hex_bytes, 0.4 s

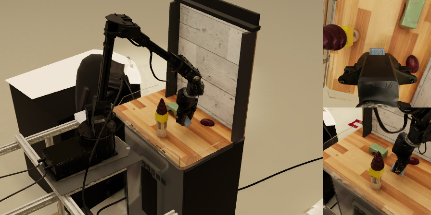R 72 722 1098, -14 98 11, 63 0 77, 29. Camera 775, 0 53 85, 100 0 0

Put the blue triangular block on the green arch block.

A15A187B87917C79A1FFF
